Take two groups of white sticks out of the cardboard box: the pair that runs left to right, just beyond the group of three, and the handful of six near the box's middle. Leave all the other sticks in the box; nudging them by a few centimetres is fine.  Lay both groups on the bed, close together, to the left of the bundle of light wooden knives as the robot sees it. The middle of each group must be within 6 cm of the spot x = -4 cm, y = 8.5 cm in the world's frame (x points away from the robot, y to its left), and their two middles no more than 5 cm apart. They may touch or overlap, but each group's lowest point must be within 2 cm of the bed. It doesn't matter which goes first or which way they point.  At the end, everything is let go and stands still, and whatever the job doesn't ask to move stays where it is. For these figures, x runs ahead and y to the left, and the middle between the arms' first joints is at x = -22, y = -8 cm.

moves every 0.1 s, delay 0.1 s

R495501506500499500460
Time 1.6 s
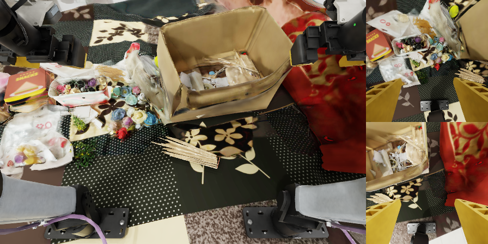C552 R577565340502588547600499498093 L430567341502589545600500496093

R490502511499498500460
R477504525498496500460
R467505538498495501481
R457503552499494500490
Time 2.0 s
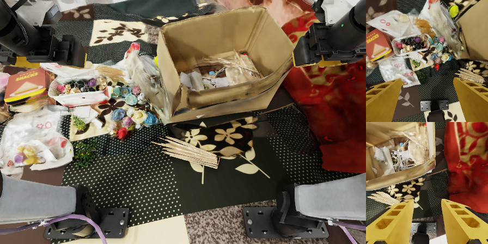C552 R572568344499590543600500503040 L430567341502589545600500496093

R452501559500495500500
R450505562500495500500
R450511562499495501500
R453525557497496500500
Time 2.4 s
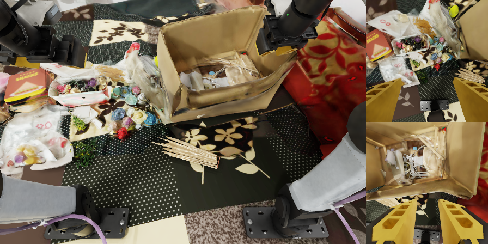C552 R553573364493593537599501516035 L430567341502589545600500496093

R455535553496497500500
R458545547495497499500
R460549545495497499500
R464553542496497499500
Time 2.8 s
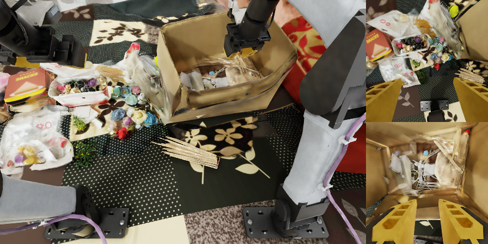C552 R540587378492595529598501522035 L430567341502589545600500496093

R467557539496497499500
R475557531496499498500
R481554526496500498500
R488546519497501498500
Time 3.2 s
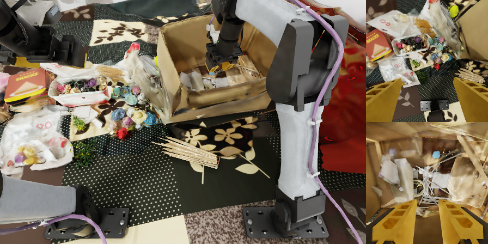C552 R530610388493598519596502526035 L430567341502589545600500496093

R492538516498502498500
R495527512
R495521509
R496513506
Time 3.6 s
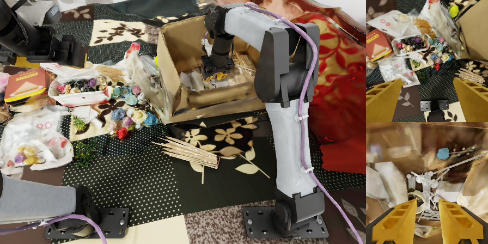C552 R529619391494598517597501525035 L430567341502589545600500496093

R497510503
R498510499497501498500
R498510498497501498500
R498510498497501498500
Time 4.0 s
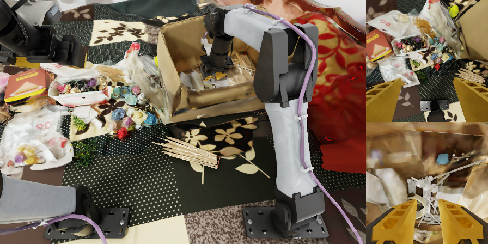C552 R528621393494598519597501525035 L430567341502589545600500496093

R498506498
R498505498
R498505498
R498505498
R498505498
R498505498
R498504498
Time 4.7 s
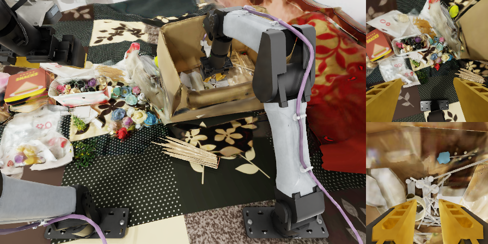C552 R528622393494598518597501525035 L430567341502589545600500496093

R500502498
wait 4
R501502498
R501505498498500500500
R501506497
R501509497497500499500
R501511496496500499500
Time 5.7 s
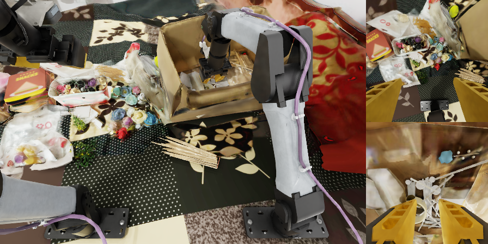C552 R528623393495598518597500525035 L430567341502589545600500496093

R502513496496500499500
R502512496496500499500
R502509496497500499500
R501509496496500499500
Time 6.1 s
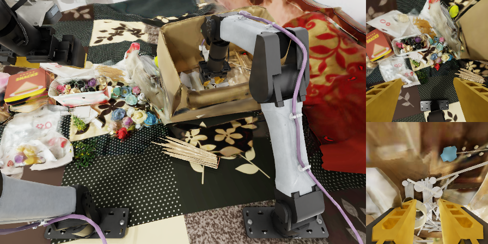C552 R528626392496599515597500525035 L430567341502589545600500496093

R502511496496500499500
R502512495496500499500
R502511494496500499500
R502510494496500499500
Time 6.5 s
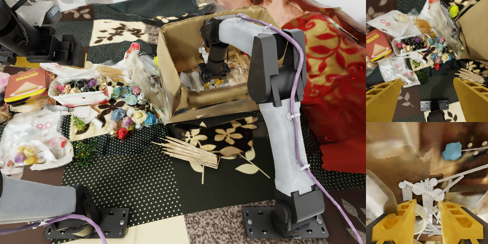C552 R528628392497599513597500525035 L430567341502589545600500496093

R502513494496500499500
R502514494495500499500
R502514494495500499500
R500500500500500500500
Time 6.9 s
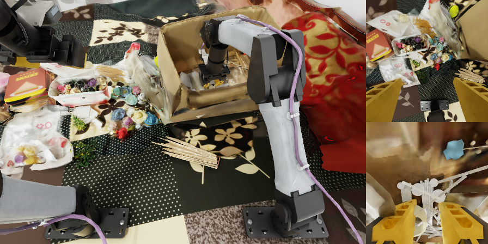C552 R528629392497599513597500525035 L430567341502589545600500496093

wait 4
R500502500
hold
hold
R500502499
R500505499
R500506499
R500507500499500500495
R500508500499500500495
R501508500499500500492
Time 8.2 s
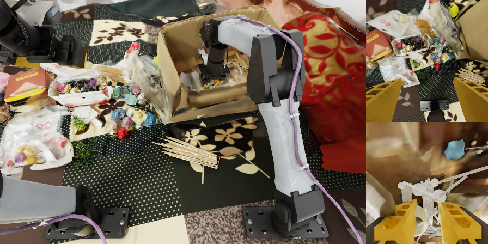C552 R527629392497599513597500525032 L430567341502589545600500496093

R502508500499500500492
R502508500499500500492
R502508500499500500492
R503508500499500499492
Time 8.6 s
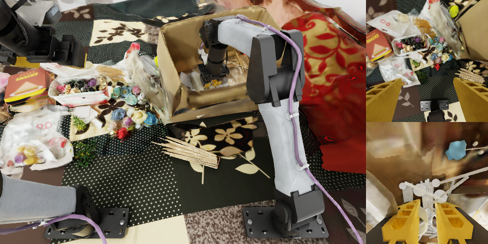C552 R527629392496599513597500525021 L430567341502589545600500496093

R503508500499500499492
R502508499499500499495
R503508499499500499495
R503508499499500499506
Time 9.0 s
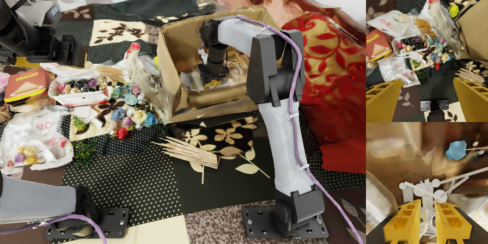C552 R527629392496599513597500525020 L430567341502589545600500496093

R503508500
R503509500
R503510500
R500500500500500500500
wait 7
R500492500
R500484499501500500500
R499464498502500501500
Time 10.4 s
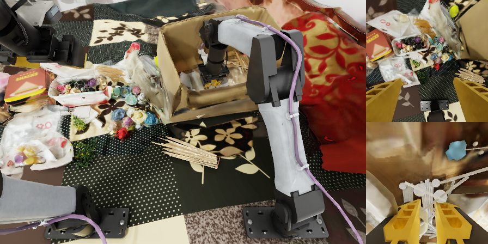C552 R527629392496599513597500525020 L430567341502589545600500496093

R499446495503500502500
R498426484506498503500
R496415472508496503500
R494407456511494504500
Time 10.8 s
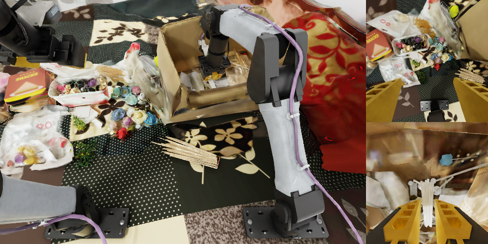C552 R527619393495599516597500525020 L430567341502589545600500496093

R491403447514492505500
R489417434511489504500
R487434429508488503500
R487459422502487502500
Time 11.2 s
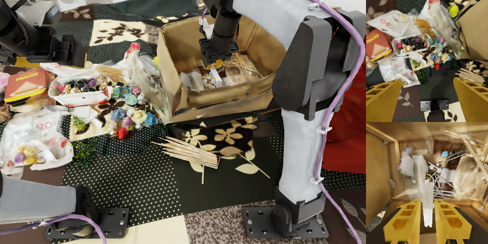C552 R524594377490596526595501532020 L430567341502589545600500496093

R487475417498486500500
R487484414496486500500
R486485413496486500500
R477492419497486500500
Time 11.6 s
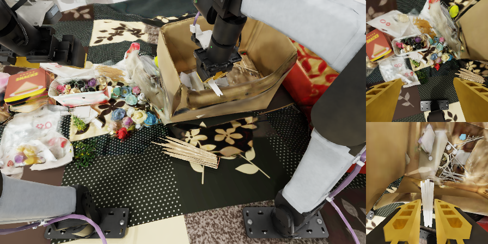C552 R518589352488597522589501545020 L430567341502589545600500496093

R468500425497488501500
R455513442497489501500
R446522458497491501500
R439526473499493502500
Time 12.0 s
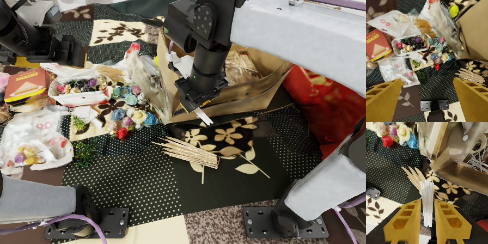C552 R506592329487598514579502561020 L430567341502589545600500496093

R433533482499494502500
R431535484500493502500
R429531486501493503500
R425524487502492506500
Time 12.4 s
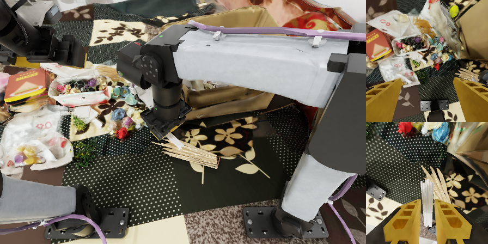C552 R484608318491599507571502570020 L430567341502589545600500496093

R423521488502492507500
R434526489501493505500
R446532490501495503500
R466534495502498501500
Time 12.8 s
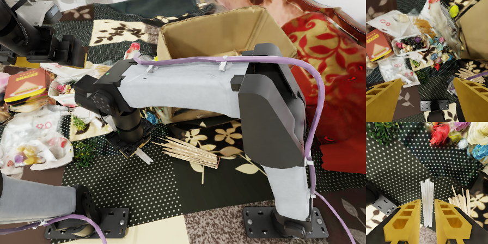C552 R465619314489599506565503576020 L430567341502589545600500496093

R479533499503500501500
R487525503504501502500
R492521504504501502500
R495520502
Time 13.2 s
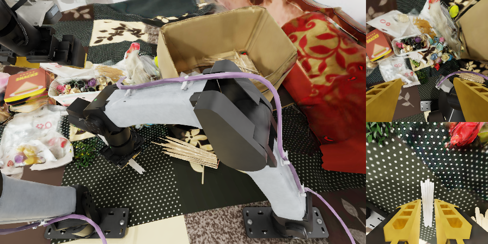C552 R460630313491599507564501577020 L430567341502589545600500496093

R496519501
R496512499
R497505499
R497500499
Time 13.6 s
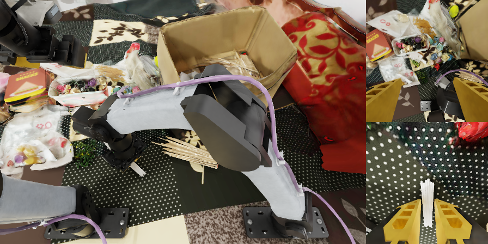C552 R459636313491599508564500577020 L430567341502589545600500496093

hold
hold
hold
hold
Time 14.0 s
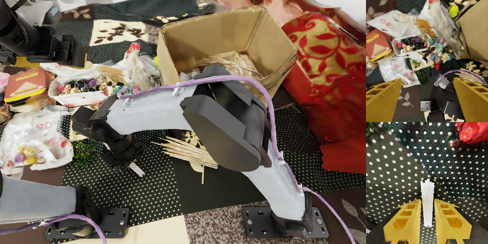C552 R459636313490599509564500577020 L430567341502589545600500496093

hold
hold
hold
R500499500500500500515
R500499500500500500515
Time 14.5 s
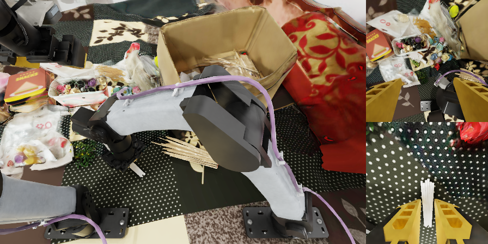C552 R459636313490599509564499577022 L430567341502589545600500496093

R500499499499500500510
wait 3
R500491498499499501500
R501483498498498501500
R505465500497497502500
R510447501496495504500
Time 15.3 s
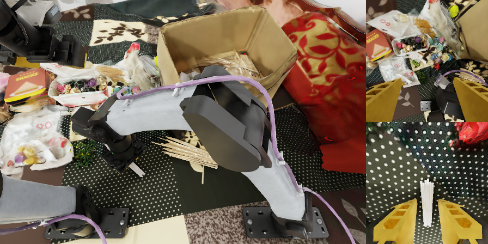C552 R459636313491599509564499577034 L430567341502589545600500496093

R525429506498491504500
R538415510500487505500
R554417516503485504500
R567430517504483501500
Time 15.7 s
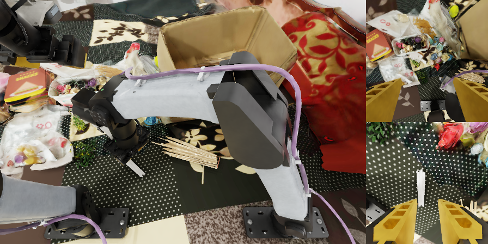C552 R465621316488599509560500580034 L430567341502589545600500496093

R577446514503481497500
R578455514503480495500
R577455515504479496500
R576453514505478497500
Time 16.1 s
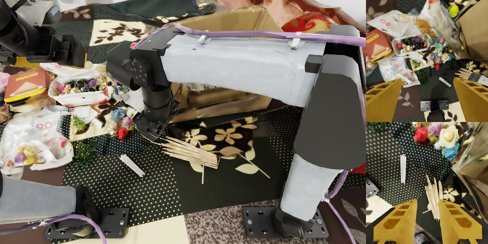C552 R486604324487598513550495586034 L430567341502589545600500496093

R575454515506477497500
R574456516505477497500
R571466525504475494495
R566473533503473493495
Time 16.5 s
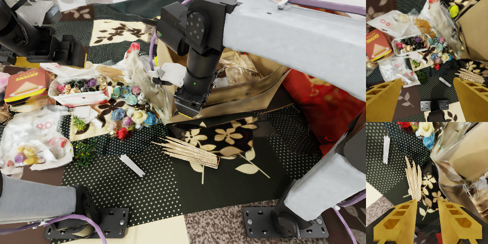C552 R512591335489598518536487592032 L430567341502589545600500496093

R555480544503470493492
R546486551503468493492
R540498556502467492495
R538503557501467492500
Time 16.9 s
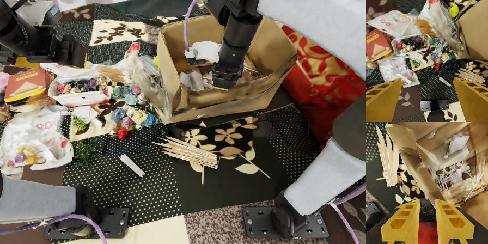C552 R528587351494598521519481596023 L430567341502589545600500496093

R536513554499470494500
R534521552498472495500
R528537543494476496500
R521547539493479498500
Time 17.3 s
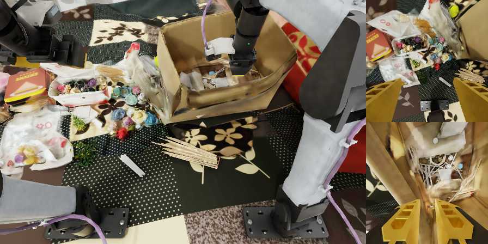C552 R542594370500599517496483599022 L430567341502589545600500496093

R513550530494484500500
R508547525496487501500
R503538518498491503500
R500535511498493503500
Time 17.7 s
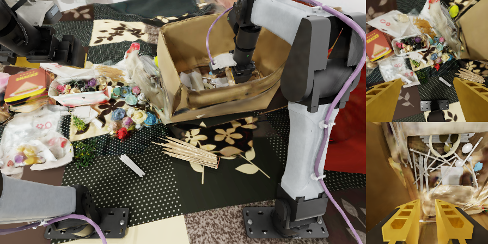C552 R547612379502600508484493598022 L430567341502589545600500496093

R499529505497495503500
R499524503497497503500
R499513502499497504500
R499507500499498504500
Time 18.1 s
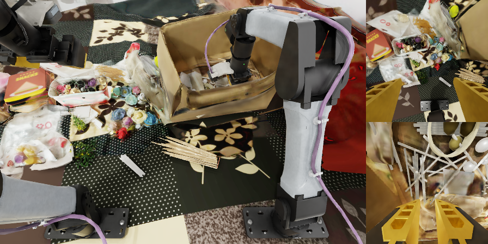C552 R547621381503600506481495598022 L430567341502589545600500496093

R500503499499498504500
R499501499499498504500
R500501499499498504500
R500501498498498504500
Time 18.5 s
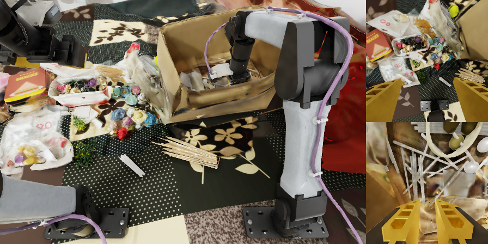C552 R547622382503600506481494598022 L430567341502589545600500496093

R500501498498498504500
R500501497498498504500
R499504497497497503500
R499507496496497503500
R499508496496497503500
R499509496496497503500
R499509495496497503500
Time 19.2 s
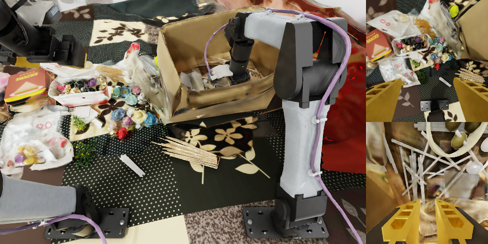C552 R547623382503600505481496598022 L430567341502589545600500496093

R499510495496497503500
R499511495495497503500
R499512495495497503500
R499512495495497503500
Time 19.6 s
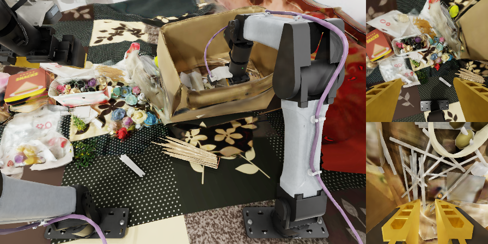C552 R547625381503600503480497598022 L430567341502589545600500496093

R499511495495498503500
R499510495495498503500
R499511495495498503500
R499510495495498503500
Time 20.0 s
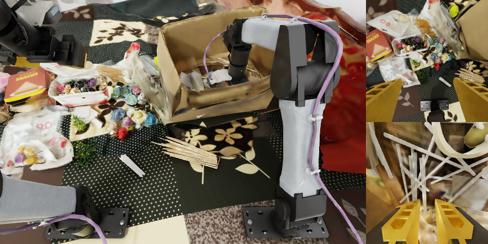C552 R547628381504600501480500598022 L430567341502589545600500496093

R499510495496498504500
R500500500500500500500
hold
R500499500
R502499500
R502497499
R502497499
R502496499
R502495499
R502494498
R501493498
R501492498
R501491498
R501491498
R501491497500500501495
R501492498500500501495
